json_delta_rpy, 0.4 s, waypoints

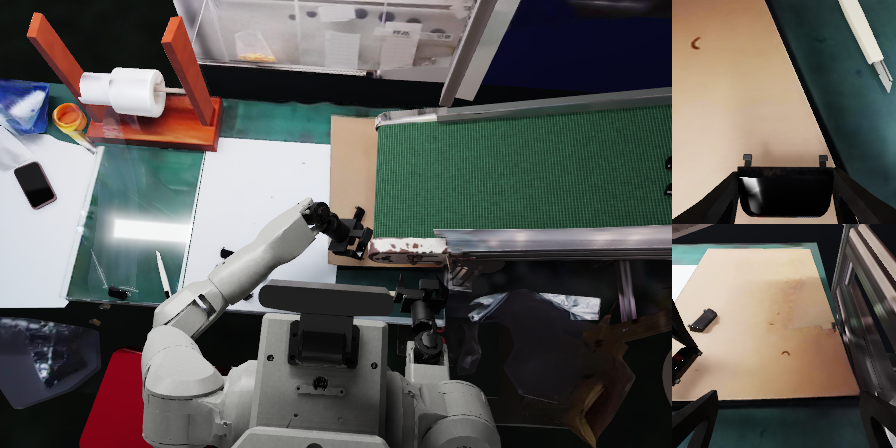R 355 -229 145, 92 4 -39, 3 -100 -4, 89. L 455 -73 49, -19 -64 -74, -96 29 0, 56. Camera 16 -10 1423, 35 1 -94, 8 -100 2

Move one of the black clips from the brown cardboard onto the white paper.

{"right": {"position": {"x": -1.0, "y": -1.9, "z": -1.0}}, "left": {"position": {"x": -23.2, "y": 149.2, "z": 6.5}, "rotation": {"roll": 0.2, "pitch": 0.6, "yaw": 0.1}, "grip": 0.55}}
